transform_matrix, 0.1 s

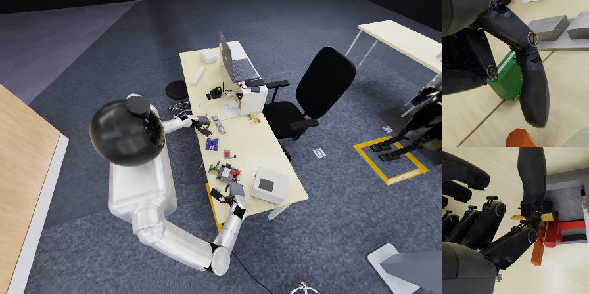R 322 -159 71, -31 13 -94, 40 92 0, 38, tips 22 90 51, 6 152 132, -22 87 78, -43 102 82, -63 120 75. L 358 403 25, 2 -1 -100, -95 -33 -1, 28, tips 20 -59 62, 15 -135 136, -18 -101 59, -38 -117 63, -56 -130 67. Camera 177 -462 1081, 19 52 -83, 94 -34 0
right matrix: -0.863 0.395 -0.314 0.322 0.373 0.919 0.130 -0.159 0.340 -0.005 -0.941 0.071; gripper: 0.038; thumb: 0.022 0.090 0.051; index: 0.006 0.152 0.132; middle: -0.022 0.087 0.078; ring: -0.043 0.102 0.082; little: -0.063 0.120 0.075
left matrix: 0.326 -0.945 0.017 0.358 -0.945 -0.326 -0.010 0.403 0.015 -0.013 -1.000 0.025; gripper: 0.028; thumb: 0.020 -0.059 0.062; index: 0.015 -0.135 0.136; middle: -0.018 -0.101 0.059; ring: -0.038 -0.117 0.063; little: -0.056 -0.130 0.067

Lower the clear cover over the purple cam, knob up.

right matrix: -0.864 0.394 -0.314 0.322 0.372 0.919 0.130 -0.159 0.340 -0.005 -0.940 0.071; gripper: 0.040; thumb: 0.022 0.090 0.050
left matrix: 0.173 -0.985 0.011 0.357 -0.985 -0.173 -0.001 0.405 0.003 -0.010 -1.000 0.024; gripper: 0.035; thumb: 0.020 -0.059 0.063
